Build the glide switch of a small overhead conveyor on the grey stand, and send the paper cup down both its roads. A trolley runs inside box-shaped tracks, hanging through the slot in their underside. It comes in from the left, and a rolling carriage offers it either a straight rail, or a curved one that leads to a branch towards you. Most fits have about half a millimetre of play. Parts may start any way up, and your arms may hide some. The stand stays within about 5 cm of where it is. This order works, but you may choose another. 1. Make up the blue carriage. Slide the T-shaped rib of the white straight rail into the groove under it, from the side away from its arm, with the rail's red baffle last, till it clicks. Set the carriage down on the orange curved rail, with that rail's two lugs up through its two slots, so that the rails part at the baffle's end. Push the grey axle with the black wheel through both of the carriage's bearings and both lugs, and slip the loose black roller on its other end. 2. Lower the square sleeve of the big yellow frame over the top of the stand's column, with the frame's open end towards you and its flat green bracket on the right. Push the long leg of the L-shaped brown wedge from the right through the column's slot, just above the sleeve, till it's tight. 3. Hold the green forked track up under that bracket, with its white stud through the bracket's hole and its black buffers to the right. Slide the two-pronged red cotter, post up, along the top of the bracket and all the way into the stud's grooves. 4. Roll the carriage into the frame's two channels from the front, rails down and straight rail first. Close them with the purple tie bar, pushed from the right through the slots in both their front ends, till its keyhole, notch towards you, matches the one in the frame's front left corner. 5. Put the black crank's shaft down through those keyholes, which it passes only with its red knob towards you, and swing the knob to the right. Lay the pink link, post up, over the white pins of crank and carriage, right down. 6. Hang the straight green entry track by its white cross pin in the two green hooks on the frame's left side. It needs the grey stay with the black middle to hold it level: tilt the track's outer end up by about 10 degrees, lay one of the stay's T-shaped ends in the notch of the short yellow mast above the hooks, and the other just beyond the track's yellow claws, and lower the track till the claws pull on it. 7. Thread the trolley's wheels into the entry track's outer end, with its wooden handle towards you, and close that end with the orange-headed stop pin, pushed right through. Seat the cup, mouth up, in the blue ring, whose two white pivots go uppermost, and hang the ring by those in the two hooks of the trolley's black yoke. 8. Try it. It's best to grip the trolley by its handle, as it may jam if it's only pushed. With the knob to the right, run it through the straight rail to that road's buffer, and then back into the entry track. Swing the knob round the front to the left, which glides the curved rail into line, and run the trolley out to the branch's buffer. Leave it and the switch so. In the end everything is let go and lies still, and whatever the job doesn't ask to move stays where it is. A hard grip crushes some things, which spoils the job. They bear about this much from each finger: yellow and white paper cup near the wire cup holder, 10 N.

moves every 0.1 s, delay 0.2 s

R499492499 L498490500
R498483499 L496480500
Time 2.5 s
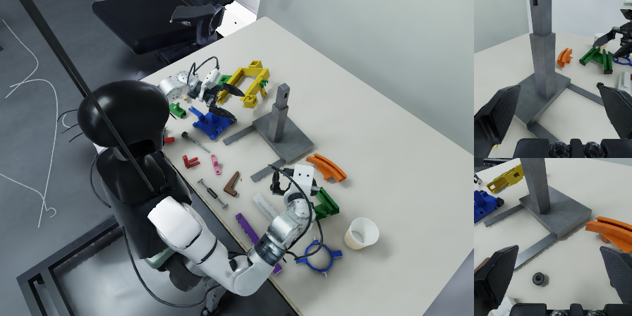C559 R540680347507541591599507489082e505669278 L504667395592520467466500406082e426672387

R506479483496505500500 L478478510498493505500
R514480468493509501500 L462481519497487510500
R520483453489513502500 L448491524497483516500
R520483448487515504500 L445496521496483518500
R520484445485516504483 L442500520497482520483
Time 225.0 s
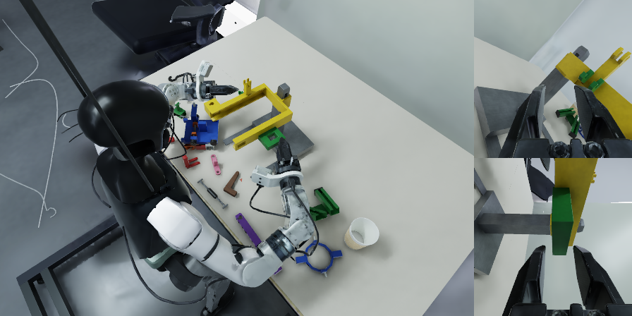C559 R531658357488500599499400500026e509667281 L502661407598483487479433429030e439679378

R503506490495500504500
R501508492493500505500
R499511493492500506500
R498511493491500507500
R497510493490500507500
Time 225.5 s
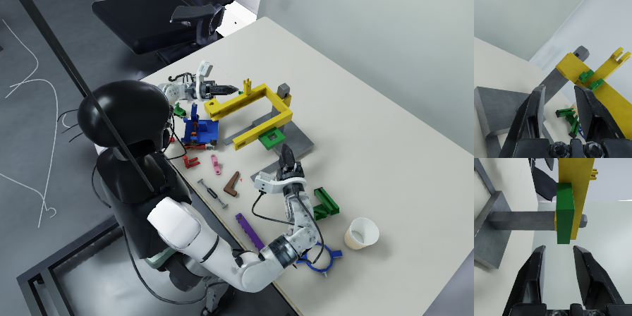C559 R532660353489506599503400507026e509665278 L502661407598483487479433429030e439679378

R496511493490499508500
R496512493490499508500
R496511493491499508500
R496511492490500507500
R495511491490500507500
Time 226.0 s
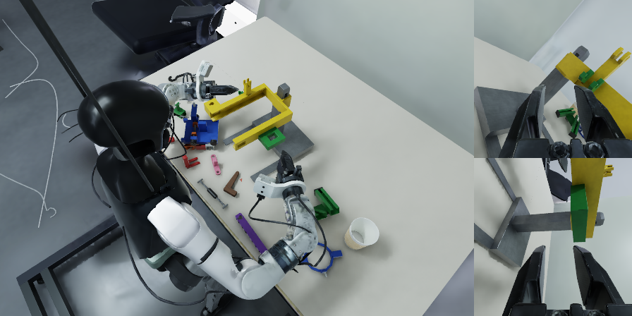C559 R530664350487519597513403520026e509662275 L502661407598483487479433429030e439679378

R495511491490499507500
R495511490490499509500
R494512489489499510500
R492520488483500514500
R490526489478501518500
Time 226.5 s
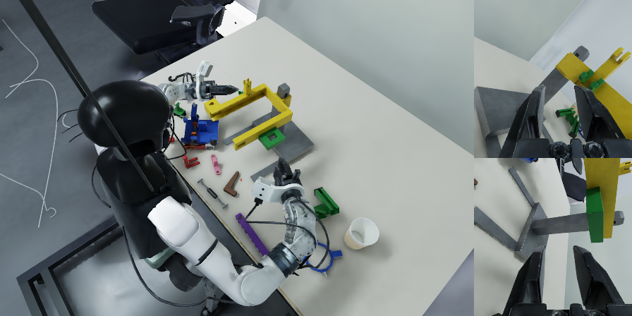C559 R528668346483531593523409535026e509658272 L502661407598483487479433429030e439679378

R490535495473503521500
R489542501470504523500
R484542501469504523500
R479544497467503524500
R473539490466500524500
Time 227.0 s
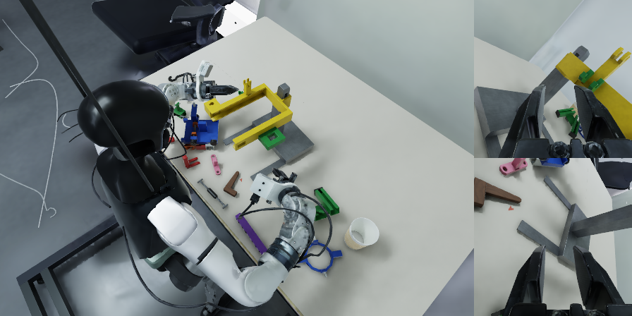C559 R523681345472557577546437563026e510655273 L502661407598483487479433429030e439679378

R469534487466499523500
R466528481466498522500
R463522479467496521500
R469523487477498515500
R475524497487499508500
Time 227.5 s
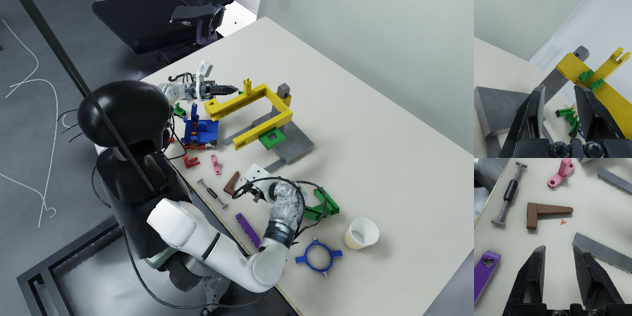C559 R510693341449574544556490582026e513656279 L502661407598483487479433429030e439679378

R487518501495500502500
R496510500
R501504498
R501503498
R501503498
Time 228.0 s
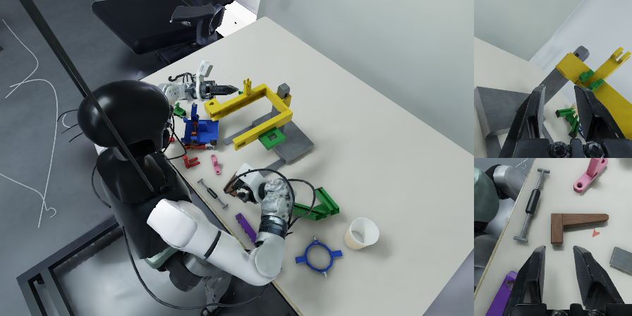C559 R503698341443574536555502583026e514658282 L502661407598483487479433429030e439679378

R502503498
R502502499
hold
hold
hold
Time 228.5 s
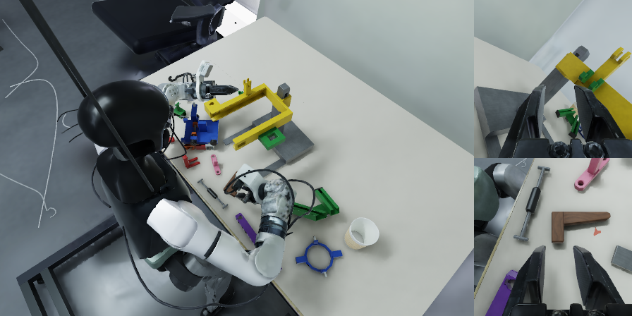C559 R504699340443574535555503583026e514658282 L502661407598483487479433429030e439679378

hold
R495505503
R491508505
R491508504
R492507503
R494507502
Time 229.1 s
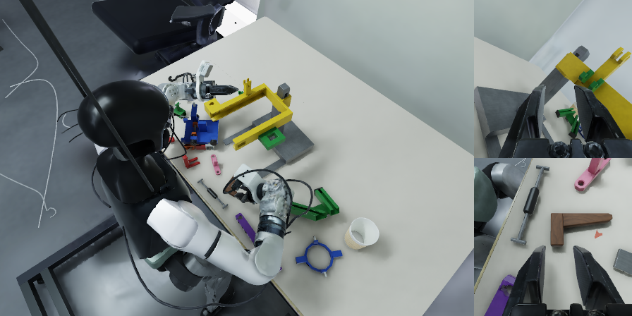C559 R502701342443574535555503583026e514659282 L502661407598483487479433429030e439679378

R494507503
R494507502
R495506502
R495506502
R495506502
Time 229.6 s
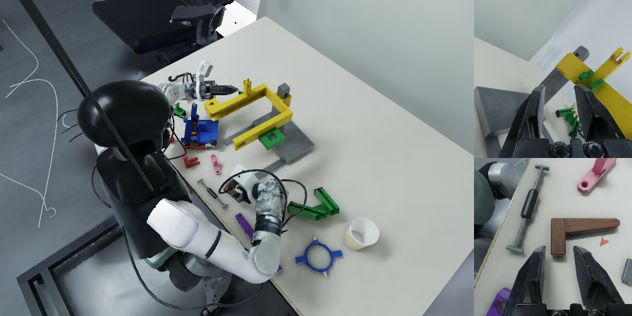C559 R500704343443574535555503583026e513661283 L502661407598483487479433429030e439679378

R496504501
R498502500
R499501500500499500474
R499501500500499500474
R499500500500499500486
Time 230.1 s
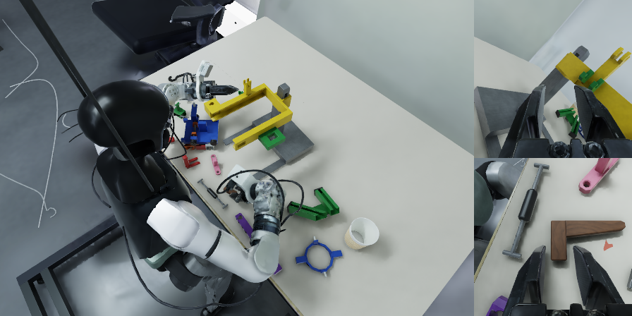C559 R498705343443574535555502583015e513662284 L502661407598483487479433429030e439679378

R500500500500500500486
R500500500500500500486
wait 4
R500497500 L501491508499498503500
R500495500 L503483516498496507500
R500491500 L504469518499497513500
R502487500 L503461519500497518500
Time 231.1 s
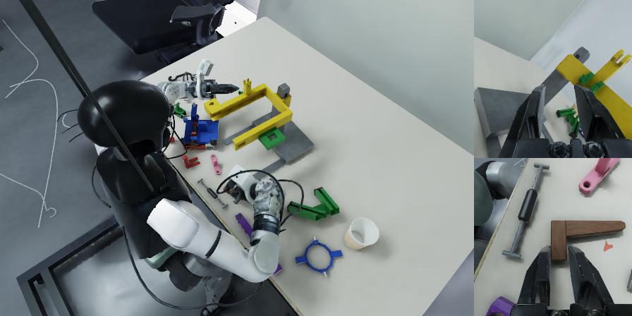C559 R498705344443575535555502584015e513662284 L503658409598487488482434427030e441675381

R506487500501499499490 L507459502506503518500
R509489500501498497490 L512466486511507518500
R511491500501498496490 L518474469516513516500
R514493499500498496490 L520477463518515515500
R514493499500499496490 L521481459520516516500
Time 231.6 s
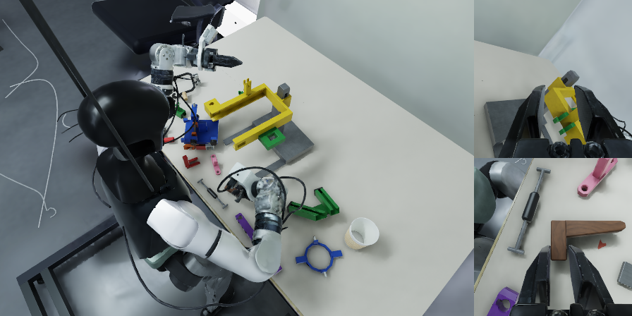C559 R500701343444576534553501585015e514660284 L507637408598509483491443418030e446656391

R514492499500499496490 L520483459521516517500
R514491498500499496490 L512484471520511518500e499445499
R514491498501498495490 L506486483519506518500e496443494
R514491498501498495490 L501490494513501515500
R515491498501498495490e504487500 L499493501509498512500
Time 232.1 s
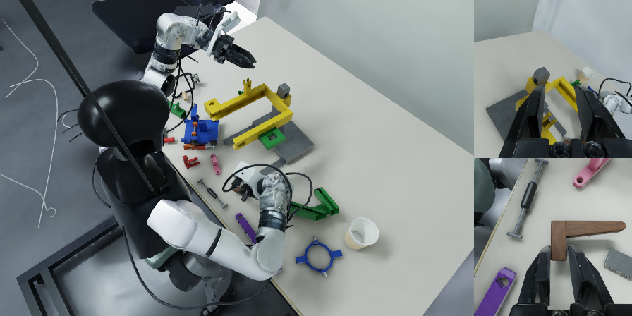C559 R505699342448579531551500586015e515657284 L513625393588539472482472406030e449635392

R515492499500499496490e505486501 L498497505504497507500
R513493497500499497490 L499500506501497503500
R510495497499499497490 L500502505
R512494497500499496490 L500499503
R524488494499497492490 L500499503
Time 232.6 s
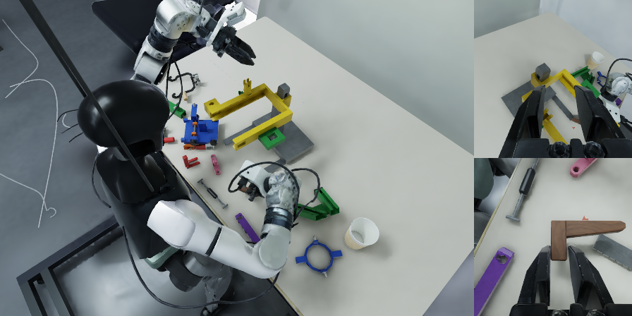C559 R510696341452583529548497588015e517652285 L512623392583550476485479403030e448624390

R536484489498496488490 L501499503
R549475489498496482490 L501499502
R556470490498497478490e505473504 Le495496500
R559465496500499474490e504472506 Le494496501
R557467498501500474490 L500499497
